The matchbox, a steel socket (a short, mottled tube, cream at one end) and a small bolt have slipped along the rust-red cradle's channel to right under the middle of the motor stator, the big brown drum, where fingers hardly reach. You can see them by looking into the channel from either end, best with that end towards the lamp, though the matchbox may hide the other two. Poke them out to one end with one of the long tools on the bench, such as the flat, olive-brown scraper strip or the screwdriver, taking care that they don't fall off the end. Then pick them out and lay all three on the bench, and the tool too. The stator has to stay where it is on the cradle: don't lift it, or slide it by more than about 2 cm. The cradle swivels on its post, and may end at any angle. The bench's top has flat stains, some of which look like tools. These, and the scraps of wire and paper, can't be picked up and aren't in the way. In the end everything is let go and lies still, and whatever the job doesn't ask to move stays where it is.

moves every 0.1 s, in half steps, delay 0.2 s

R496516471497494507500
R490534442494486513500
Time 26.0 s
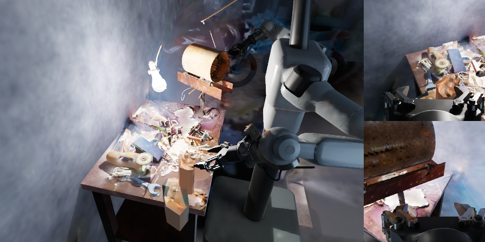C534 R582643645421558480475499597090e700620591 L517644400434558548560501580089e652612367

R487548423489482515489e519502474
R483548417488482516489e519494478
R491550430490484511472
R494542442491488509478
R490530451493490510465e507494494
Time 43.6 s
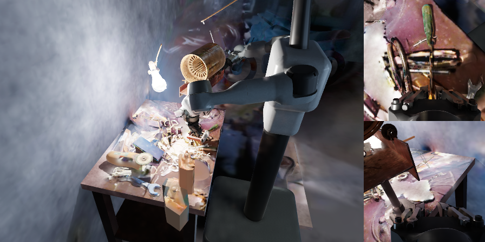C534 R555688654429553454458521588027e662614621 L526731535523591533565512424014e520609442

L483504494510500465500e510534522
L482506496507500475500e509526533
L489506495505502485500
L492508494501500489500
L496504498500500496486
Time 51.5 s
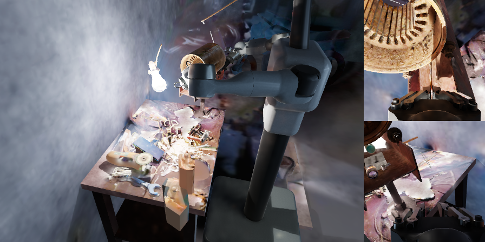C534 R558684655431555453456519588027e662611622 L513666571501560580560564451004e518588430

R520434472523474489500 L454508381500492496497
R513432462522476490500 L456512382500492487497e536512400
R509434451521476492500 L452522380498490475497e537520411
R510442445522474490500 L455528384499490464497
R513460440521474488500 L451528389497492463497
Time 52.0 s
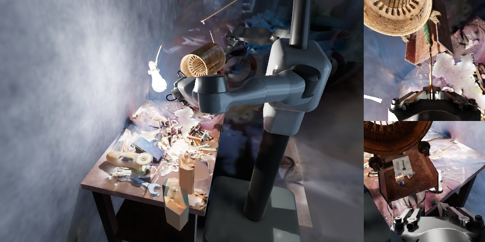C534 R564667651448572453438506578027e666604621 L500667540497560580566562457004e525587403

R511472439519476487500 L450532390494494466497
R508486446517480488500 L457528407493496472497
R506496454513484491500 L465526424493496477497
R503504466507492494500 L479518450496498485497
R498504477504496497500 L482512467497498492497
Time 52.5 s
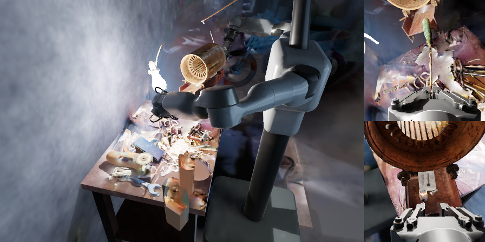C534 R565658639463583458425500566027e669595621 L491673516511561578582539458004e531590392

R500504491 L493506486
L496504494
L501504498
L501504498
L503504499
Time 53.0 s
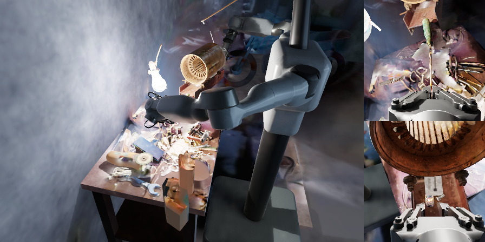C534 R564658634467585459422500563027e670594621 L488675509515562577585532458004e531591393

L503502499
L503502499
L503502499
L503504499
L503504499
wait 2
R498510495 L510524489496506498497
R493522490 L516544479492510494497
R495528487 L533582487481520489497
R495528487 L543604502475528486497
R494524489 L560610532476528485497
R495522487 L561608548477524487497
R493518488 L569600565481520489497
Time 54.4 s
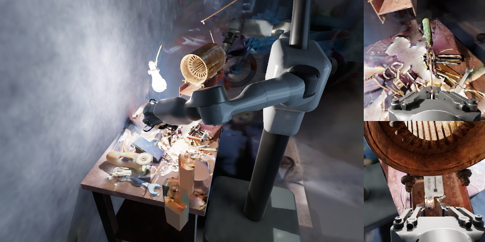C534 R563663633466585460422499563027e670594621 L496689508531568566579521442005e526594402

R493518488e495488502 L571596571485518491497
R495510491498500499482e495486502 L568592567486514491497
R503506495499500497482 L566592566487512494497e498546612
R501504498500498500487 L550580550491508496497e504540595
R499502497500498500492 L535572534493508497497
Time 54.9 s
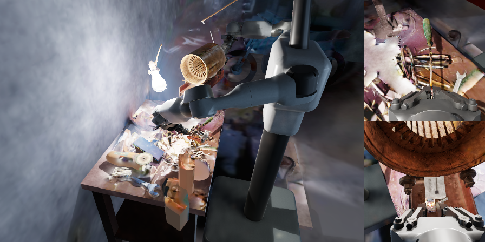C534 R562667631466585459423500563020e669592621 L516716526549573547567502426005e520608431

R501502498500500500492 L513556515494502499497
R501502498500500500492 L507542508
L497522501500500500521
L498508499500500500521
L496500498500500500516
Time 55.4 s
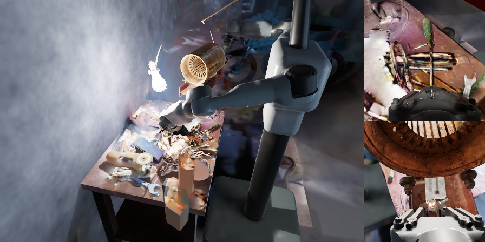C534 R561667630466585459422499563018e669592621 L523731533553574541564497423006e522617446

L498500499500500500505
hold
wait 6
R501484503 L493474492
R504466506 L486448487
R514434513499504502490 L492424485
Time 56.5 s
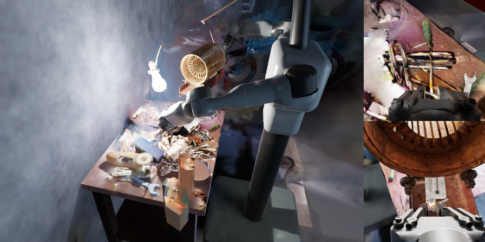C534 R562667630467585459422500563018e670592621 L523731532554574541564497423024e522617446

R524410515501508503490 L509416486
R541420506502516505490 L517436492
R551438491502518505490 L512460497e494458489
R561490473501524503490e589462442 L509484500e497474501
R556528460500526504490e592452430 L502496496
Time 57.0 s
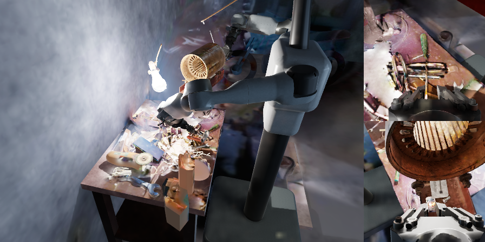C534 R568654631465585460425501567018e675592618 L522716529553574541564497423024e519606438

R559584448499526497490
R548612445498528499490
R527628442496524498490
R513630449496522500490
R495632454496520500490
